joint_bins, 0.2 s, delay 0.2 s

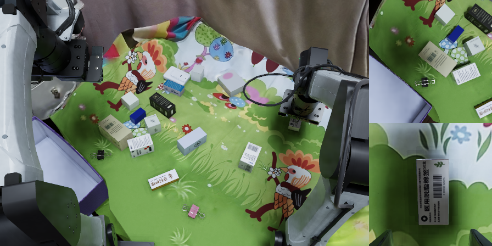R joints -10 98 63 -29 9 9, 383 -290 82, 38 -23 -90, -37 -93 8, 57. L joints 14 78 98 -83 5 12, 279 249 312, 45 2 -89, 1 -100 -1, 98. Camera -118 17 698, 60 2 -80, 4 -100 0

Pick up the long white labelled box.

128 133 129 129 129 127 146 128 128 128 128 128 128 255
